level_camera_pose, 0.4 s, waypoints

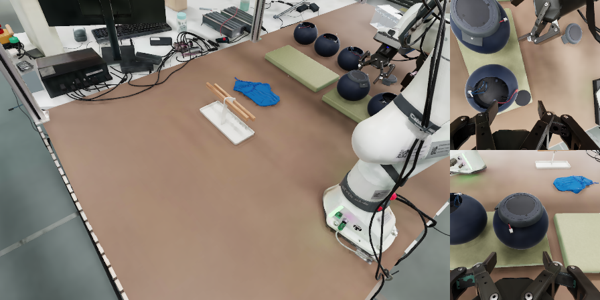R 703 668 1045, -49 77 -41, -64 0 77, 88. L 784 578 868, 18 97 16, 85 -23 47, 76. Camera 764, 7 76 65, 100 -9 0
R676667511451577459436500577088 L696644467518597516585477547076

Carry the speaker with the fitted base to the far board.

L687643469524595521593471523077
